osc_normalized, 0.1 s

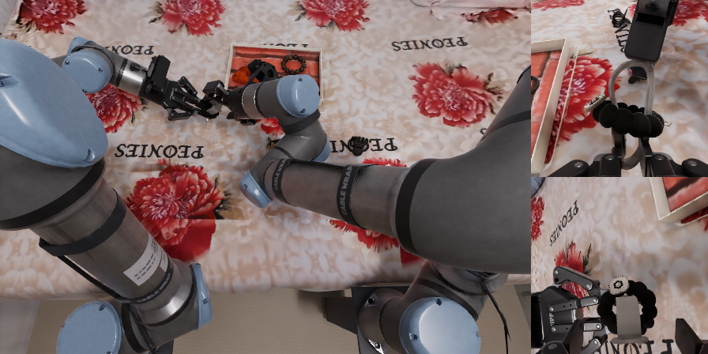R 533 126 147, 43 63 -65, -19 -64 -75, 80. L 554 176 102, -8 -81 -58, -98 16 -9, 19. Camera 72 5 737, 39 -1 -92, -1 -100 1

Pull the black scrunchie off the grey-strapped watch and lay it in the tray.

[0.016, 0.024, -0.024, 0.007, 0.001, 0.003, -0.83, 0.000, 0.000, 0.000, 0.000, 0.000, 0.000, 0.99]
